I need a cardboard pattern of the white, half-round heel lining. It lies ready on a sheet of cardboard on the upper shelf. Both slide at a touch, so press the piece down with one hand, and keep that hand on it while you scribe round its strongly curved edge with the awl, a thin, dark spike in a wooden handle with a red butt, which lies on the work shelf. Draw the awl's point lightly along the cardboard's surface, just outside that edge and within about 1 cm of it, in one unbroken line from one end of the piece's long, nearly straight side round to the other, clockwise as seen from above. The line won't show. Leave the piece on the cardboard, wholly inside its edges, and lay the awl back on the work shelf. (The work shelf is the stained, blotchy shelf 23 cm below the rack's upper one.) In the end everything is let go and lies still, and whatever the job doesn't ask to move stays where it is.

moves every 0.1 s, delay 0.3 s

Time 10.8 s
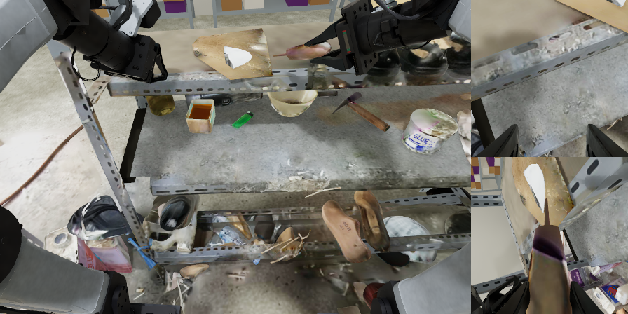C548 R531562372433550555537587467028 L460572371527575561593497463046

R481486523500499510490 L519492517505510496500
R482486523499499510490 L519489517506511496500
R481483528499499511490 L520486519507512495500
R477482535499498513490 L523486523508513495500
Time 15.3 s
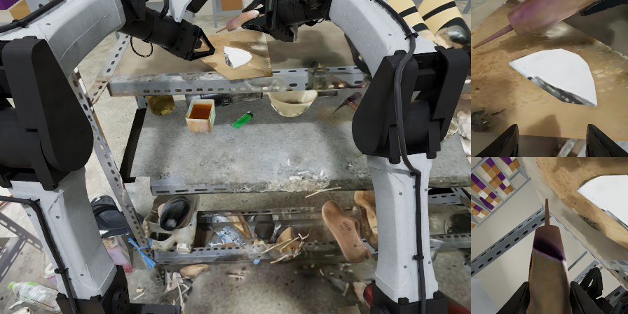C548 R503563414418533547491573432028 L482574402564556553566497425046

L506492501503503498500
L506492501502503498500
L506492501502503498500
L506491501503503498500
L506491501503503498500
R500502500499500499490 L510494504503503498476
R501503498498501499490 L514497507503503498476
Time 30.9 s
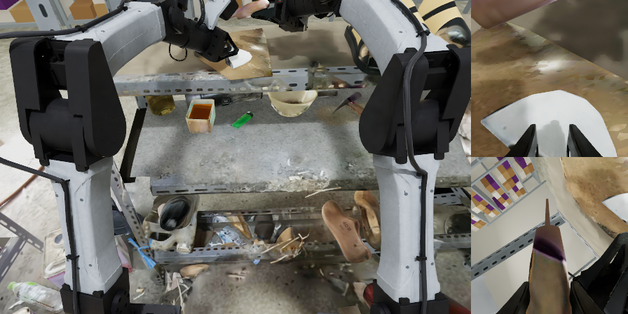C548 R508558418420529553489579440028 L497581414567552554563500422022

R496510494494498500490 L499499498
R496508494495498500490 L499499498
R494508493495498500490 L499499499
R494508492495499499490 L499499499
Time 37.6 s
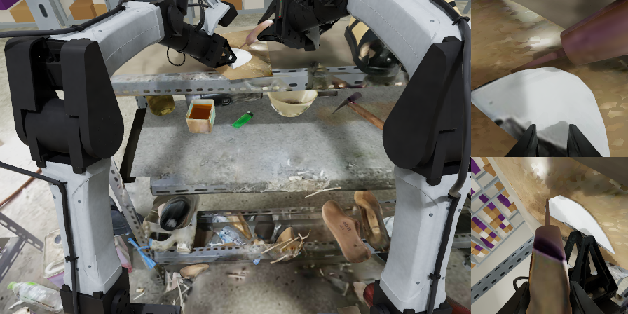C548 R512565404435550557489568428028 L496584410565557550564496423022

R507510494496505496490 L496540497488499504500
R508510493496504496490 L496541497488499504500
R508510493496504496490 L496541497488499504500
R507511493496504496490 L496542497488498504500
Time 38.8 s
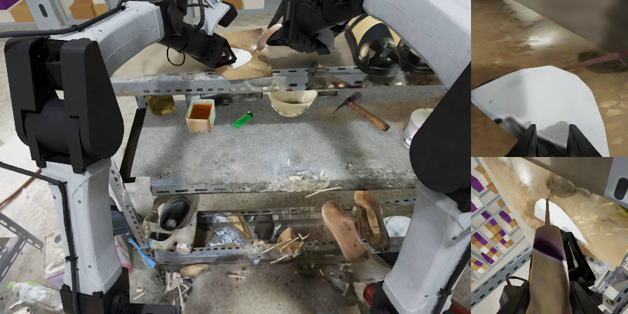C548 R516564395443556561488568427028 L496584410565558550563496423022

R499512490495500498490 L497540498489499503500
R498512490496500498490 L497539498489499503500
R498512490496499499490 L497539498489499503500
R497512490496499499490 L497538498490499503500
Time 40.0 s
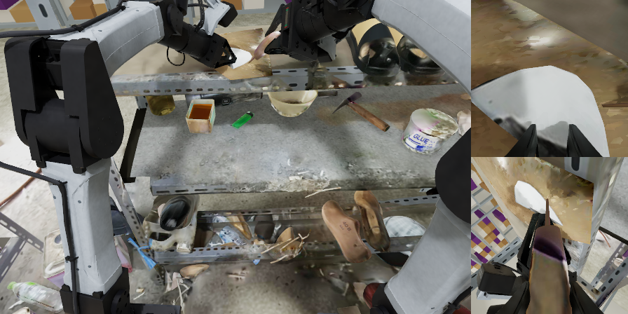C548 R514564385443558559491567426028 L496584410565558550563496423022

R492512493496498498490 L498534499491499503500
R492512493496498498490 L498533499491499503500
R493512494496498499490 L498533499491499503500
R492512494496498499490 L498533499491499502500
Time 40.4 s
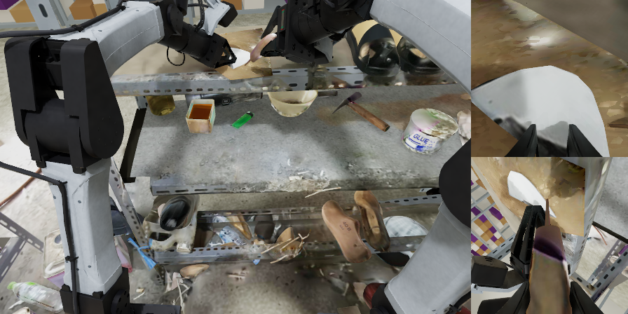C548 R511563382442558557493566426028 L496584410565558550563496423022

R492512494496498498490 L498532499491499502500
R491512494496498498490 L498532499492499502500
R493512495496498498490 L498531499492499502500
R494512496496498498490 L498531499492499502500
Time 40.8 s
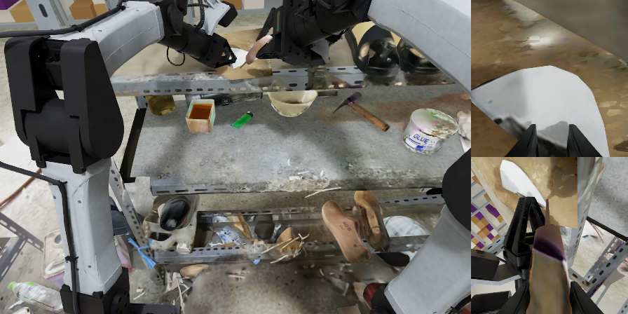C548 R509563380441558556495566425028 L496584410565558550563496423022

R495512496497499499490 L498530500492499502500
R494512496497499498490 L498530500492499502500
R494512496496499498490 L498529500492499502500
R498506494498499499490 L499528500493499502500
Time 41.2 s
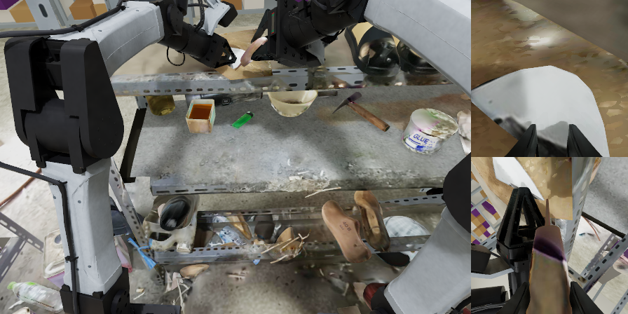C548 R507563378440559554497566425028 L496584410565558550563496423022

R502499490500500499490 L499528500493499502500
R504493485501500500490 L499522502495500501500
R505490484502500500490 L500516503497500500500
R504495488 L501510504499500500500
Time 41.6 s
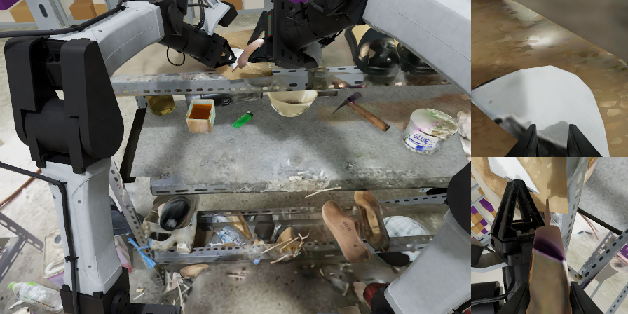C548 R506563376439559554498566425028 L496584410565558550563496423022

R503503494 L502505504500501499500
R501509498497500499490 L502503504501501499500
R501511500497500499490 L503500504502501498500
R501510501 L503501503
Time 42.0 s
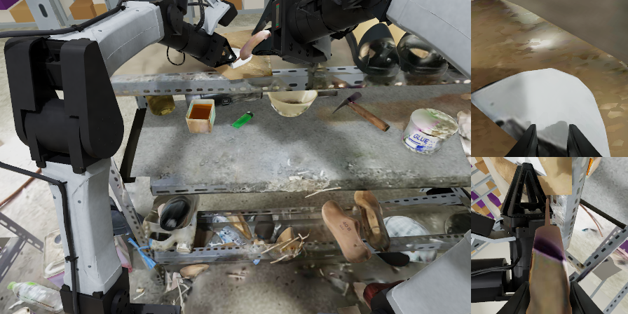C548 R507556370438554557497570429028 L496584410565557551563497423022

R500508502 L502501503501501499500
R500508502 L502500503501501499500
R500508502 L503498504502501498500
R500508502 L503497505503501498500
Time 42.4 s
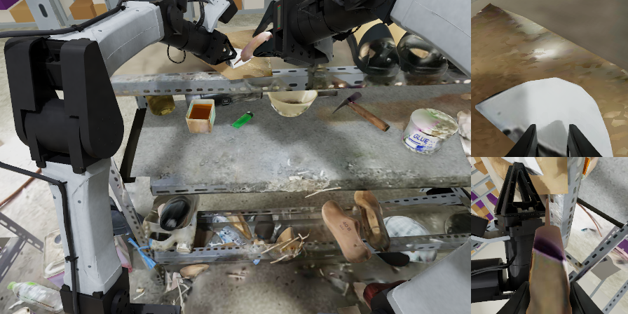C548 R507557369438555556497570429028 L496582411565555553563499423022

R500508502 L503498504
R500509503 L502501502
R500509503 L502502501
R500509503 L502502501
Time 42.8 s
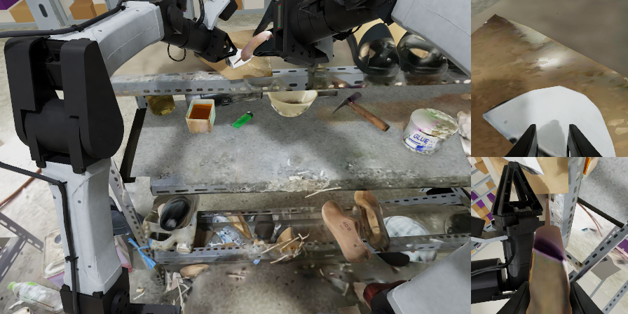C548 R507556369438555556497570429028 L497580413566552555563501423022

R500509503 L502502501
R500509503 L502502501
R500509503 L502502501
R500509503 L502502501
R500508503 L502502501
R500508503 L502502501
R500508503 L502502501
R500508503 L502502501
R500508503 L501502501
R500507503 L501503502
R500508503 L500503502
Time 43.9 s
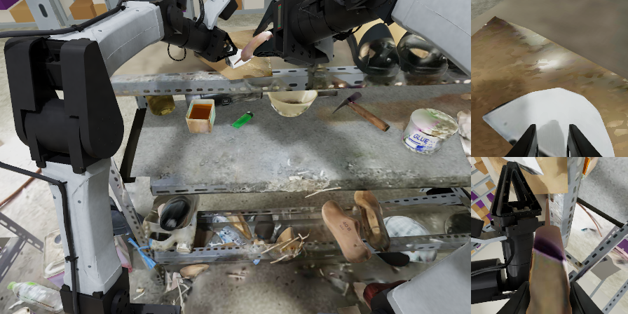C548 R507556369438555556497570429028 L497580413566552554563501422022

R500507503 L500503502
R500507503 L500504502
R500507503 L500505502
R500507503 L500505502
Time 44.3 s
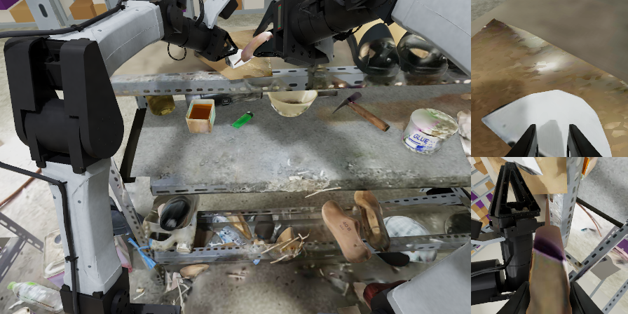C548 R507557369438555556497570428028 L497579413567551554563501422022

R507507496501499496490 L496499499500500500538
R514507489503498493490 L491493495500500500538
R524506479506496489490 L487484490500500500518
R531497473511495487490 L481476485
R533494474513494486490 L478466485
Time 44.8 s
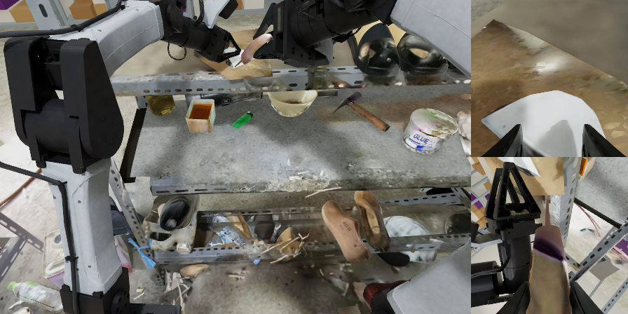C548 R508559368439557555499569427028 L497579412567551554562501422050

R532498474513493485490 L477457485505500500500
R533504475512493483490 L478456483505501500500
R530507478511493484490 L480463484505501501500
R530507479512492483490 L483469487505501501500
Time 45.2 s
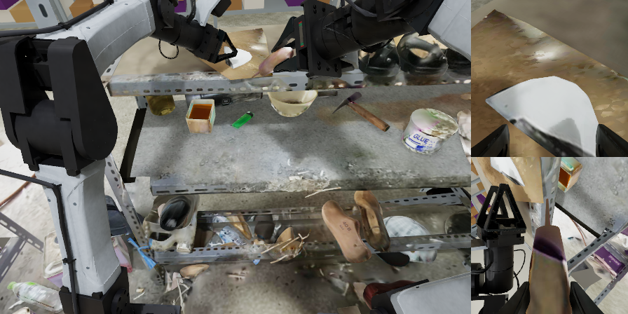C548 R516559359443560556509573432028 L493576409567553552563497422060

R532510479512491482490 L485474488504501501500
R527510483510492484490 L488479490503501501500
R527512485511490483490 L491484493503501501500
R529517485511489482490 L494487495504501500500
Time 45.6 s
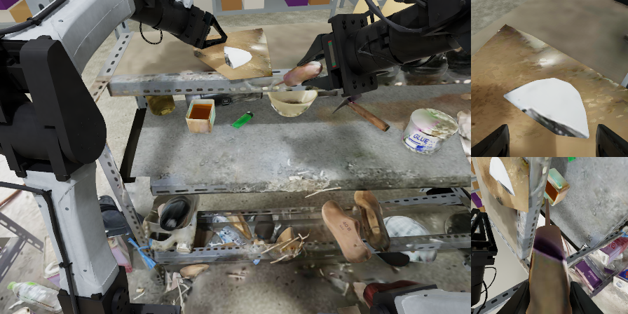C548 R527562350449562559524576440028 L488567405567552553563498422060

R523515488509491485490 L495491495503500500500
R522517491510490484490 L494492496
R524521493511489483490 L494493496
R519517496509490486490 L494495496
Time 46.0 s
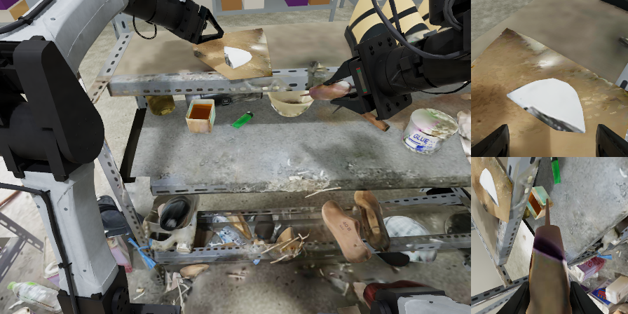C548 R537567345456565562539576449028 L487564404567552552562498422060

R519518500510489484490 L494495497
R521522503512488483490 L494496497
R518520503509491486490 L494495497
R516522505509490485490 L494495496
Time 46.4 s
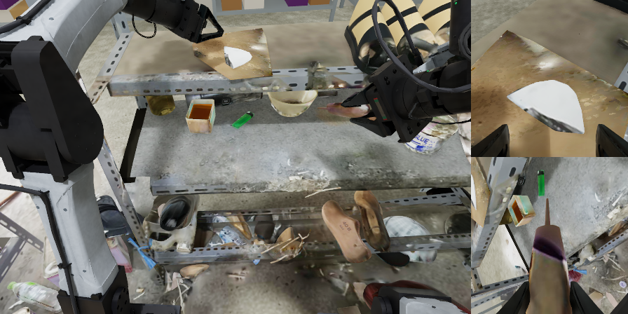C548 R545574342461566564553573457028 L487564404568552553562499422060

R518523509511489483490 L494496497
R516522507509491486490 L494495497
R516525509508491485490 L494496497
R517526512510490484490 L494496497
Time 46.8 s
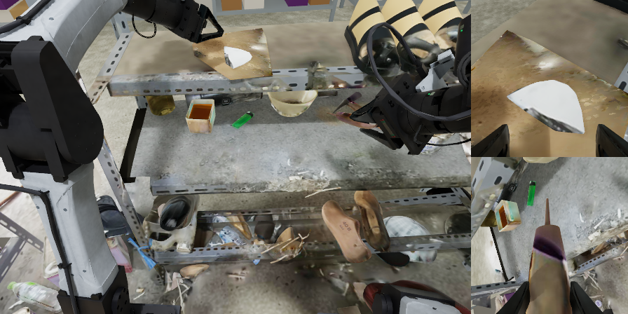C548 R552582344466565568566568468028 L487564404568552553562499422060

R516524510508491486490 L494496496
R517528511507491485490 L494495497
R518530515508491484490 L494496496
R515529512506492486490 L494495497
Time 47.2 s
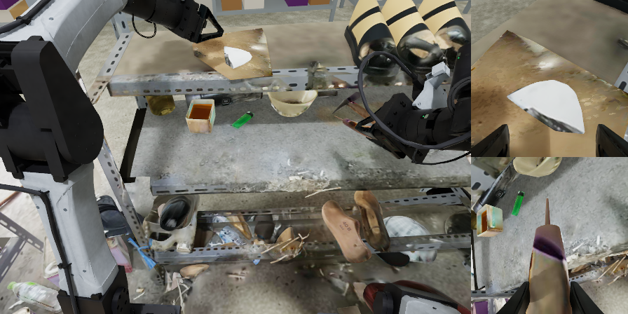C548 R558590347471563572578559479028 L487564404568552553562499422060

R516531511505492486490 L494496497
R519531515508491484490 L494496497
R517528512506492486490 L494496497
R516531511505492486490 L494496497
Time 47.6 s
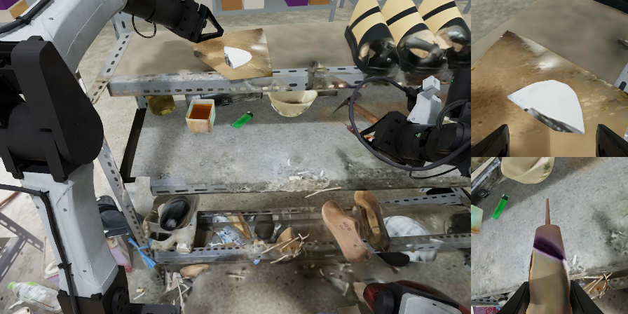C548 R564599351475561576587548489028 L487563404568552553562499422060

R517530514508491485490 L494496497
R515527512506492487490 L495496497
R514532511504492487490 L494496496
R516530515507491486490 L495497497
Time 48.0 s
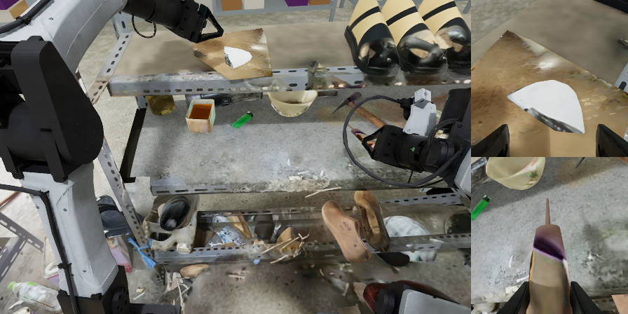C548 R570607357480556580594535499028 L487563404568552553562499422060

R514527512506493488490 L496499497
R510533511505493490490 L497500498
R509534515507493490490 L497501498
R509539516506494491490 L497501498
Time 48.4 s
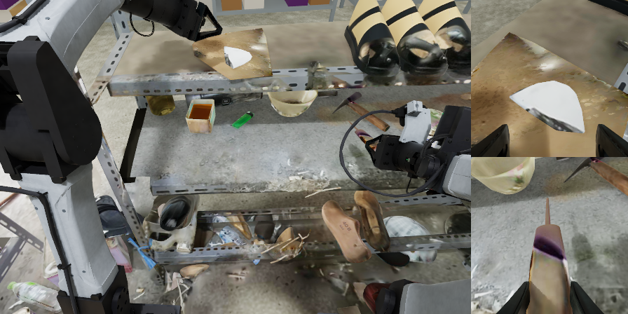C548 R577616362484551584598520507028 L486562403567551553562499422060

R505542512504495495490 L497500498
R502536511503496497490 L497501498
R501531509502497498490 L497500498
R500526507502498499490 L497501498
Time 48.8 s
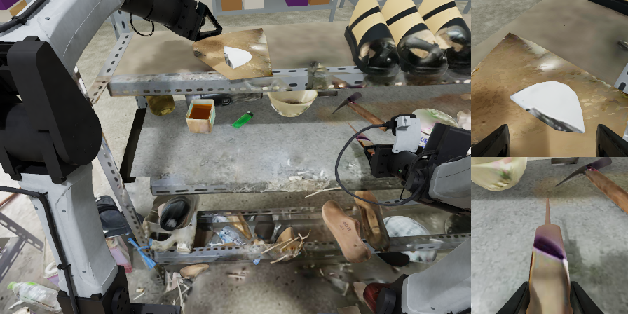C548 R580625369485544589599507513028 L486562403567551553562499422060

R500521506502498499490 L497501498
R499518505501498500490 L497501498
R499514504 L497501498
R500510505502498500490 L497501498
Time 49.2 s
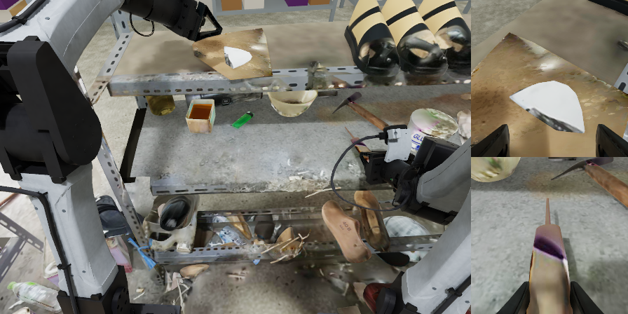C548 R582634372485540591599503515028 L486562403567551553562499422060

R500508506503498499490 L497501498
R500509507 L498501498
R500510507 L499502499
R500506508502498500490 L500503499
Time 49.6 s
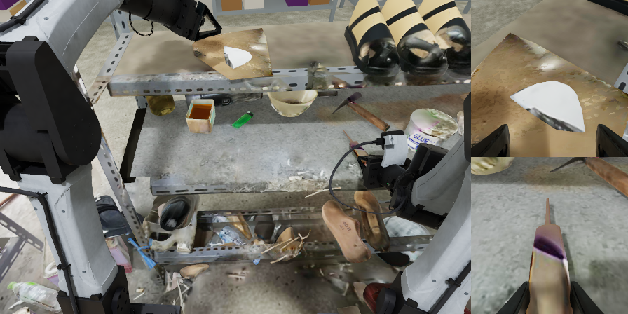C548 R582638373485539591599502515028 L486562403567551554563500422060

R500502509503498499490 L499503500
R500501508 L499503500
R500501507 L500503500
R500500507 L500503500
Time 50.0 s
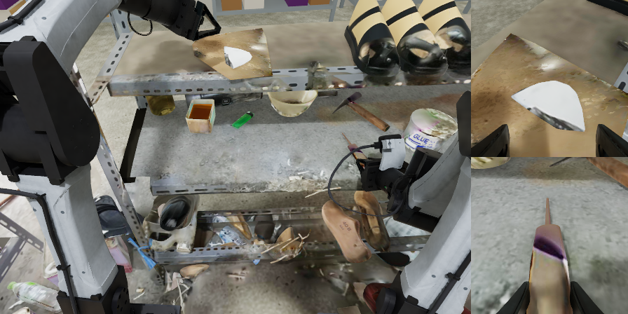C548 R582641373485538591599502515028 L486562403567551554563500422060

R500500507 L500503499
R500500507 L500503499
R500500506 L500503500
R500500507 L500502500
R499500505 L500502500
R499500504 L500502500
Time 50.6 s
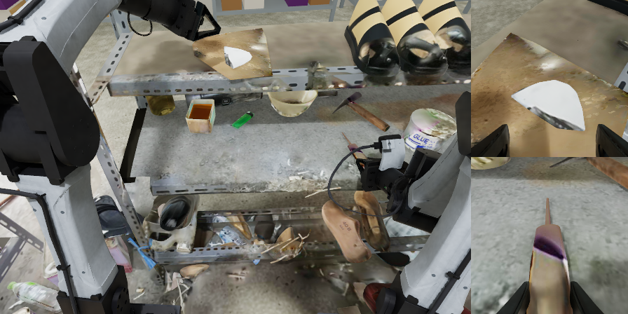C548 R582641374485538591599502516028 L485562403567551554563500422060

R499500504 L500503500
R499500504 L500502500
R499500504 L500503500
R499500504 L500503500
R499500503 L500502500
R499500502 L500503500
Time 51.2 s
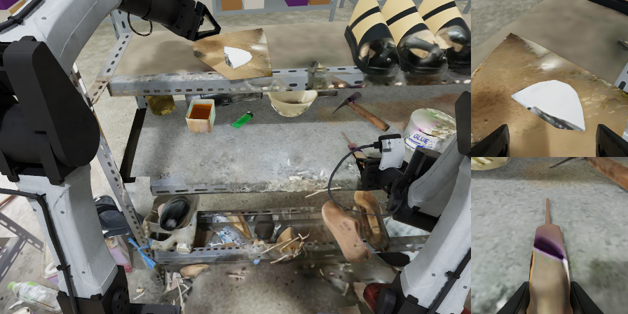C548 R582641374485537591599502516028 L485562403567551554563500422060

L500502500
L500503500
L500503500
R500500501500500500537 L500502500
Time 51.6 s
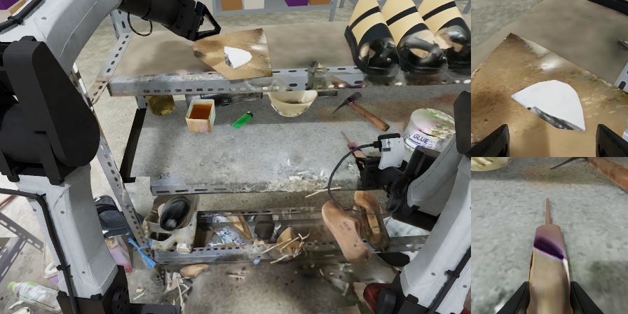C548 R582641375484537592599501516028 L485562403567551554563500422060

R500500500500500500537 L500502500
R500500500500500500528 L500503500
L500502500
L500503500
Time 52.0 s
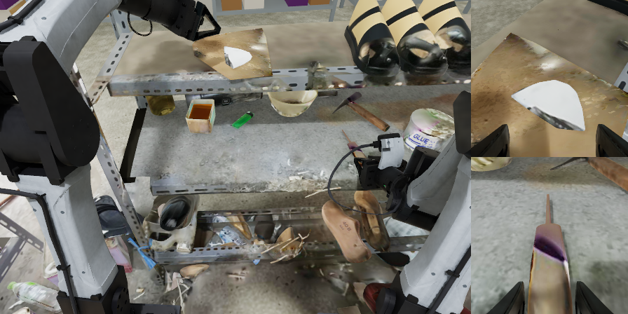C548 R582641375484537592599501517049 L485562403567551554563500422060

L500502500
L500502500
R501491496 L500502500
R502481493 L500502500
R503463484497500499500 L500502500
R505445477496500498500 L500502500
R507438470493500495500 L500502500
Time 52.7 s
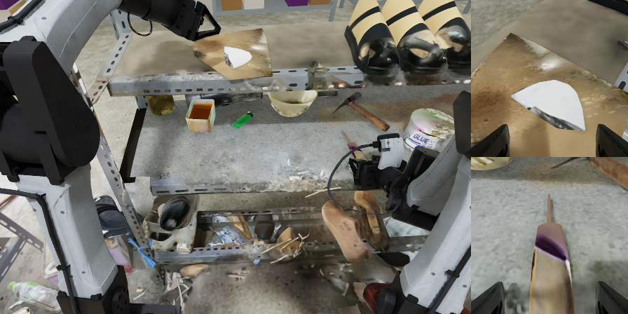C548 R582641375483538591598502517064 L485562403567551554563500422060

R509440467490500494500 L500502500
R511447476493500492500 L500502500
R513450486498499490500 L500502500
R511469493500500492500 L500502500
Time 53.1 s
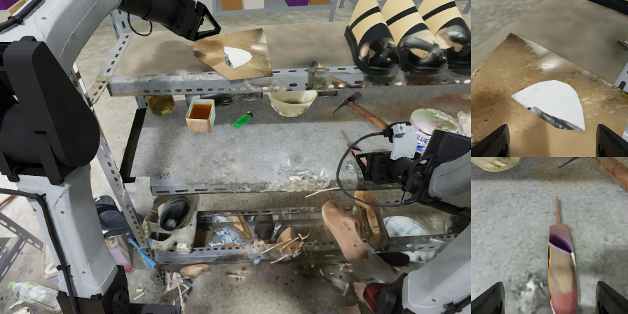C548 R581629366481552584598508517064 L485562403567551554563500422060

R509483497501501494500 L500502500
R509490499502502496500 L500502500
R508492498501503497500
R508492498501503497500
